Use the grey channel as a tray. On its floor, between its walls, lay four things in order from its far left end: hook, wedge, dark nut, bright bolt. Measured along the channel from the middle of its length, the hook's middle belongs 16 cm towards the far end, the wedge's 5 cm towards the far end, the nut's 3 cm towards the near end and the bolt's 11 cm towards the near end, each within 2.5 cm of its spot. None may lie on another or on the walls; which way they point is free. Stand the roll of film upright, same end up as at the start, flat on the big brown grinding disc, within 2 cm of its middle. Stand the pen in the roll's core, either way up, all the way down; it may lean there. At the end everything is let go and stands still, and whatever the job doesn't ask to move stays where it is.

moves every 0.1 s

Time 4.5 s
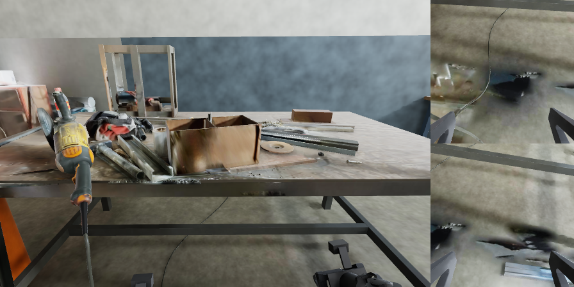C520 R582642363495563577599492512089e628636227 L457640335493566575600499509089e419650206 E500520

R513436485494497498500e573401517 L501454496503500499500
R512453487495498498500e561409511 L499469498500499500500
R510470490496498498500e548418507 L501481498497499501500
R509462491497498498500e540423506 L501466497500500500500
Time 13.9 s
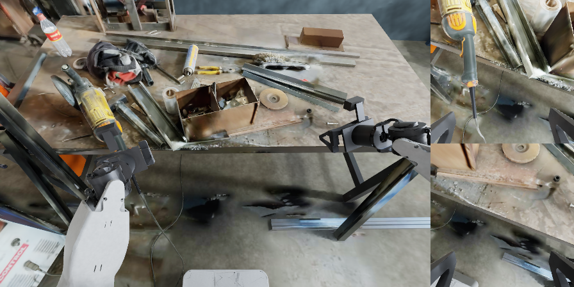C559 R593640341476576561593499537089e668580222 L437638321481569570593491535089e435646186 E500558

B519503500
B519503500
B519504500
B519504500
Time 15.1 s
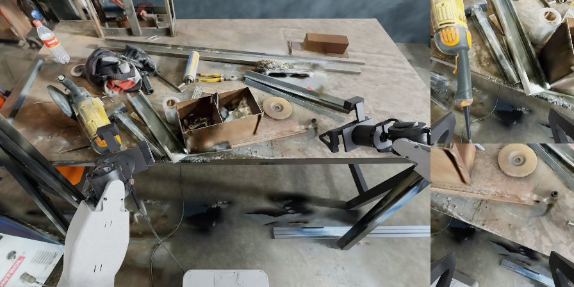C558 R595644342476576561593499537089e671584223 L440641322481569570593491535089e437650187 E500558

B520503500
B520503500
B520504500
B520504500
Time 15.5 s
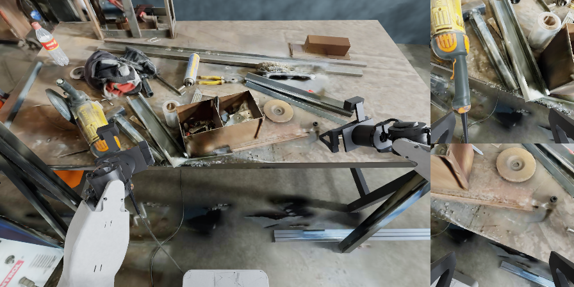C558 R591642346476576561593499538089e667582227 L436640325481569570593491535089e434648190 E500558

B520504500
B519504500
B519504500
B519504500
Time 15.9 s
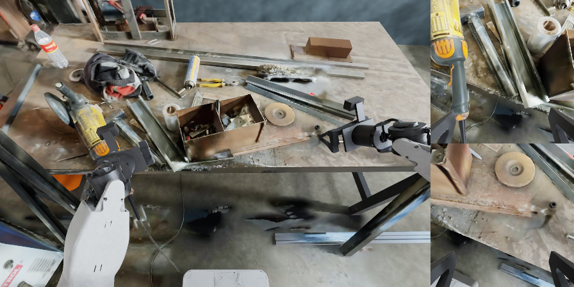C558 R592638347476576561593499537089e667578228 L436635327481569570593491534089e433643192 E500558

B519504500
B520503500
B520503500
B520503500
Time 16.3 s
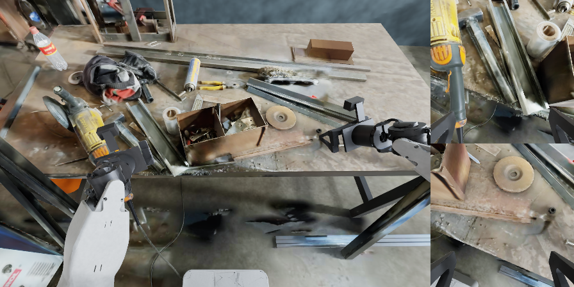C558 R591644348476576561593499537089e666584228 L435642327481569570593491534089e432650192 E500558

B520504500
B520504500
B519504500
B519504500
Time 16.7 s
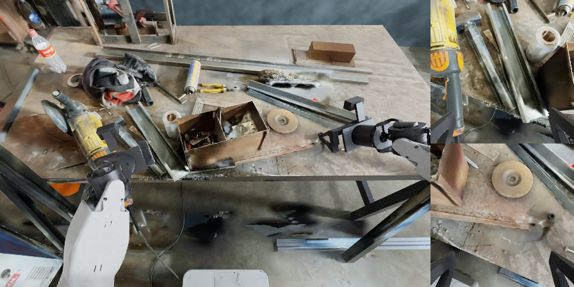C558 R596638348476576561593499537089e671578228 L440636328481569570594491534089e437644193 E500558

B519504500
B520504500
B520504500
B520504500
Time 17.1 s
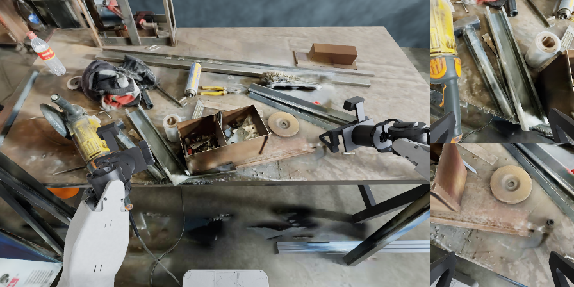C559 R595642345476576561593499537089e671582226 L439640325481569570593491535089e437648190 E500558

B520503500
B519503500
B519503500
B519504500
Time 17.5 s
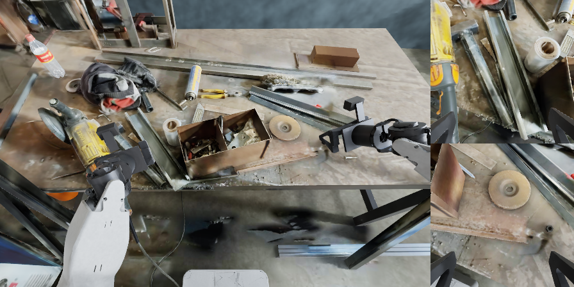C558 R592639348476576561593499537089e668579229 L437636328481569570593491534089e434645193 E500558

B520504500
B520504500
B520504500
B520504500
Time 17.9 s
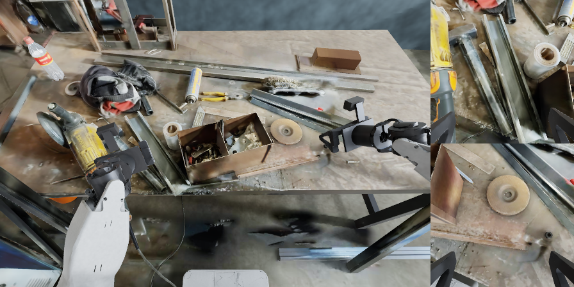C559 R593640345477576561593499537089e668580225 L437638325481569570594491534089e434646190 E500558

B519504500
B519504500
B519504500
B519503500
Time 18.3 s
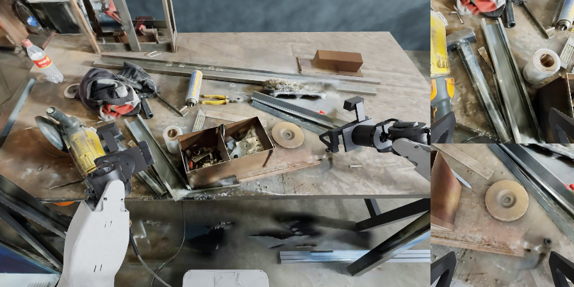C558 R594643344477576561593499537089e669583224 L438640324481569570594491534089e435649189 E500558

B520503500
B520503500
B520504500
B520504500
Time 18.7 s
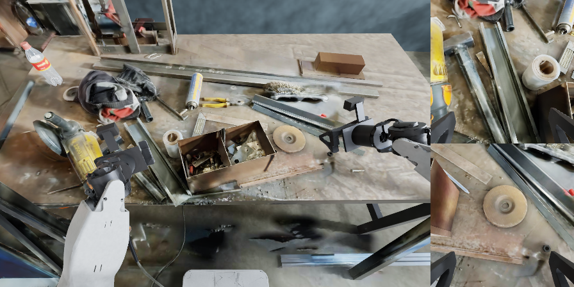C558 R594641345477576561593499536089e668581225 L438639326482569570594491534089e434647191 E500558

B520504500
B519504500
B519504500
B519504500
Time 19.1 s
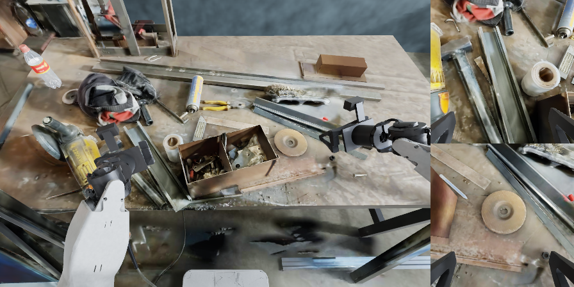C560 R593640339476576561593499537089e669580220 L438638319481569570593491535089e435646184 E500558

B519504500
B520503500
B520503500
B520503500
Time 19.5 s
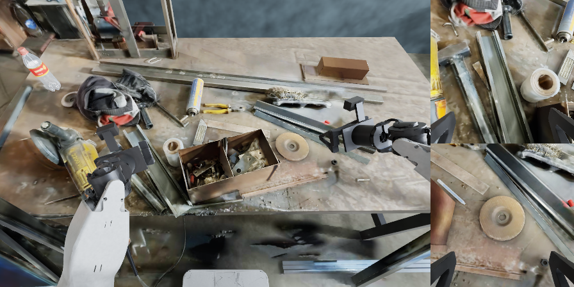C558 R592637345477576561593499536089e666578225 L436635326482569570594491534089e432643191 E500558

B520504500
B520504500
B519504500
B519504500
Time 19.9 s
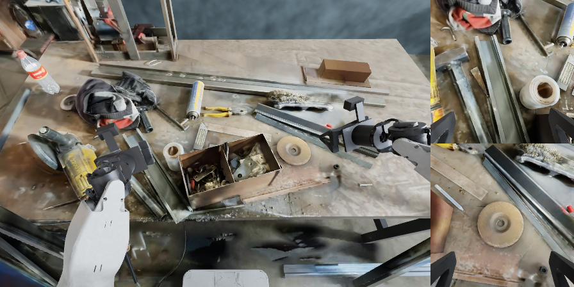C558 R595642350476576561593499537089e670582230 L439640329481569570593491534089e436648194 E500558

B519504500
B519504500
B520504500
B520504500
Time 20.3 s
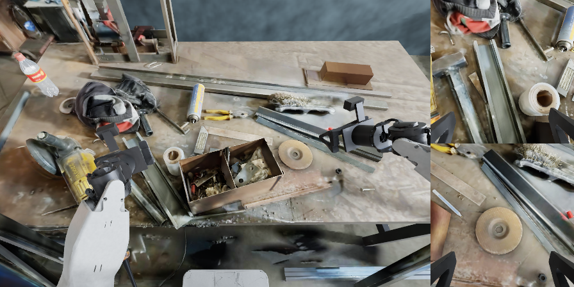C559 R595640347476576561593499537089e670581227 L439638327481569570594491534089e436646192 E500558

B520503500
B520503500
B520503500
B519504500
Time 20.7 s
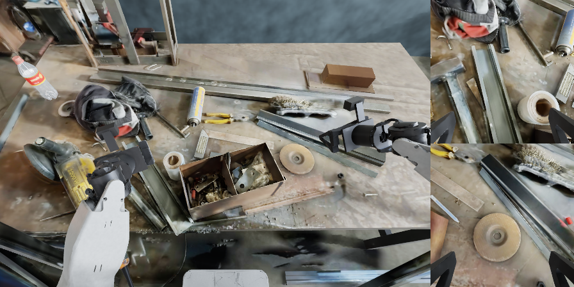C559 R592642343476576561593499537089e667582223 L437639322481569570593491534089e434647187 E500558

B519504500
B519504500
B515503500
B510502500
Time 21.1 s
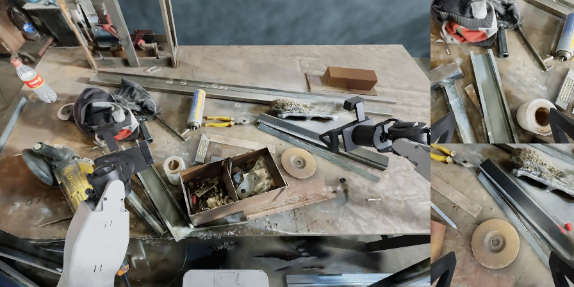C558 R592639349476576561593499537089e667579229 L436636329481569570593491534089e433645194 E500558

B505502500
hold
hold
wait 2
L494505504503500500500
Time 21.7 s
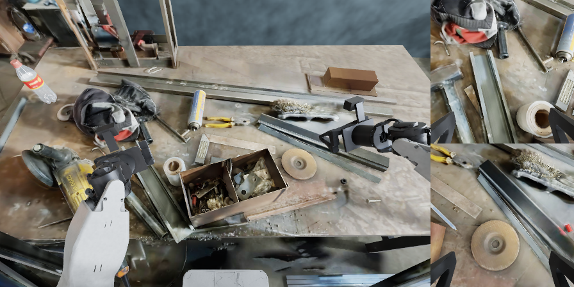C558 R592639349476576561593499537089e667579229 L437636329482568571594490534089e432644193 E500558

L488511508505500500500
L477520510505499502500
L472523511504497502500
L476520510503497502500
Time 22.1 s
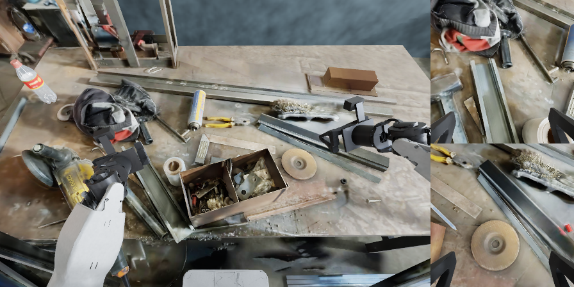C558 R592639349476576561593499537089e667579229 L429644333480563575593488535089e425641190 E500558

L476519510502495501488e490495502
L474520512501493501488
L473521514500492501494
L482513510500495501500
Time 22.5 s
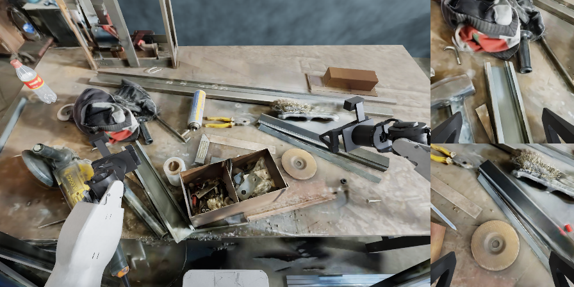C558 R592639349476576561593499537089e667579229 L420654337473563573590489543076e424641192 E500558

L482509512500494501488
L477513514499492501488e516507517
L472519517498490501494e521509521
L483512512499493500500
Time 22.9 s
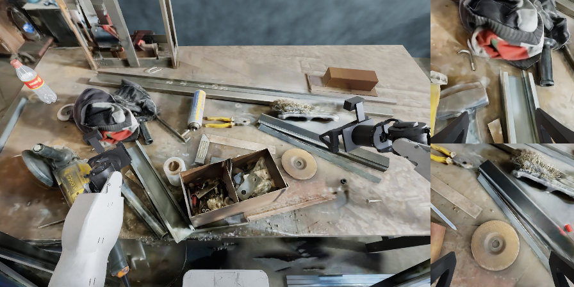C558 R592639349476576561593499537089e667579229 L410660342464563569585492552064e428644198 E500558

L486512512498494500490
L480515514497493500490
L474521517496491501494e518506529
L483512513498494500500e520506522
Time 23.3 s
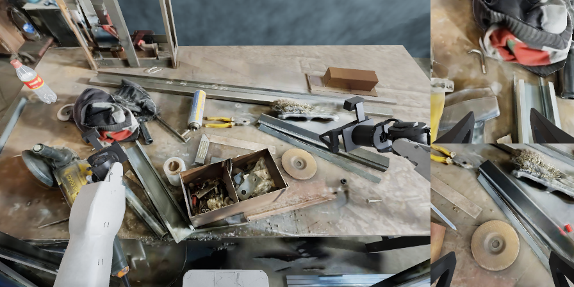C558 R592639349476576561593499537089e667579229 L402667347457566562580495560053e432646206 E500558

L487512514496495499490
L486516518494494499490
L477522519492492500495
L484510516495495499500e515501530
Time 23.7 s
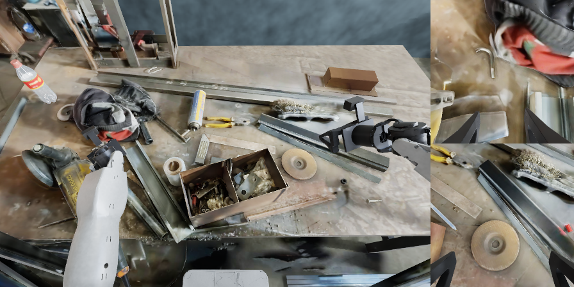C558 R592639349476576561593499537089e667579229 L395674352453571552574501567042e436647217 E500558

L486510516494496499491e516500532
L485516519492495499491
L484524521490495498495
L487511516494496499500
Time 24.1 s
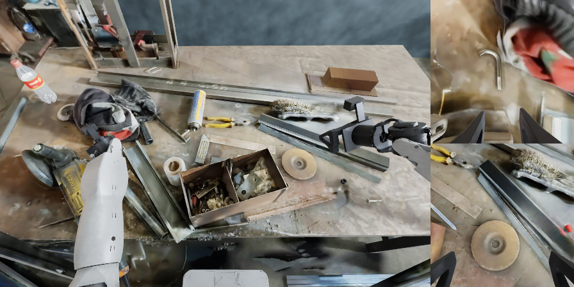C558 R592639349476576561593499537089e667579229 L389682358450577540570508571033e440646230 E500558

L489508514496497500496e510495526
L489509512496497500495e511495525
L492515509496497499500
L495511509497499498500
